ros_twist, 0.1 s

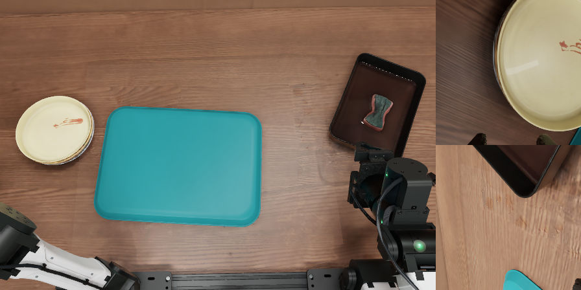R 244 -246 170, 76 2 -65, -65 -2 -76, 69. L 291 538 176, 40 -15 -90, 44 -84 33, 27. Camera 27 41 900, 33 0 -94, -2 -100 -1

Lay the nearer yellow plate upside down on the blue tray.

right_twist: {linear: {x: 0.000, y: 0.000, z: 0.000}, angular: {x: 0.00, y: 0.00, z: 0.00}}
right_gripper: {position: 0.070}
left_twist: {linear: {x: 0.019, y: 0.000, z: -0.024}, angular: {x: 0.03, y: -0.03, z: 0.00}}
left_gripper: {position: 0.026}
